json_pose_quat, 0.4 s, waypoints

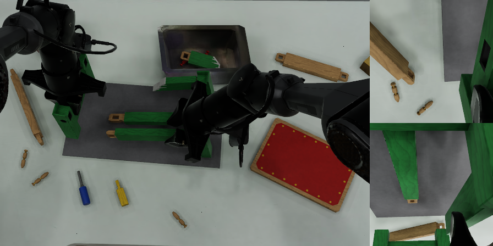R 331 50 104, 2 56 -83, -100 6 1, 35. L 382 243 102, -17 1 -99, -15 -99 1, 14. Camera -23 23 955, 40 1 -92, 2 -100 0
{"right": {"position": [0.331, 0.050, 0.104], "rotation": [0.209, -0.654, 0.698, 0.205], "gripper": 0.035}, "left": {"position": [0.382, 0.243, 0.102], "rotation": [0.000, -0.993, 0.077, 0.085], "gripper": 0.014}}

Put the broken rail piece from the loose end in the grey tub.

{"right": {"position": [0.335, 0.072, 0.080], "rotation": [0.219, -0.653, 0.695, 0.205]}, "left": {"gripper": 0.000}}
